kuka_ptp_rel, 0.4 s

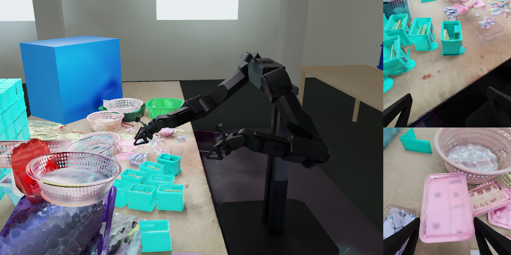R joints -52 -2 57 -50 -43 -43 34, 670 -20 95, 79 -2 -62, -2 -100 0, 72. L joints -22 -37 20 122 48 -22 -50, 315 304 155, 73 -38 -57, -46 -89 0, 99. Camera 567 1784 823, -10 -93 -34, -99 11 0

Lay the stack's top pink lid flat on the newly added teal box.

R: PTP_REL {A1 0.96, A2 2.66, A3 2.16, A4 -7.62, A5 1.02, A6 1.06, A7 4.06}
R: GRIP(54.9)
L: GRIP(99.1)
